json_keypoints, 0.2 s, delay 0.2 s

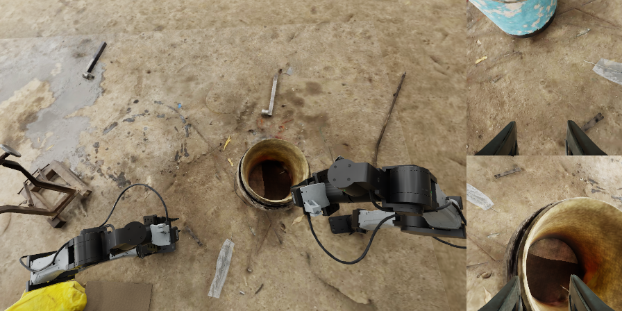R 89 -139 419, 14 66 -73, 95 11 29, 35. L 54 243 288, 22 -63 -74, -97 -6 -23, 35. Camera 1 -3 1005, 35 4 -93, -10 -99 -8
{"right": {"points": [72.0, -218.9, 507.5, 62.9, -142.2, 411.6, 115.1, -136.1, 427.3]}, "left": {"points": [28.6, 319.2, 377.3, 27.7, 241.9, 281.6, 81.2, 244.9, 294.4]}}

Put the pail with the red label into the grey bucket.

{"right": {"points": [69.0, -224.6, 504.1, 56.0, -152.9, 404.9, 108.7, -145.4, 418.6]}, "left": {"points": [28.6, 319.2, 377.3, 27.4, 241.9, 281.4, 81.5, 245.0, 294.4]}}
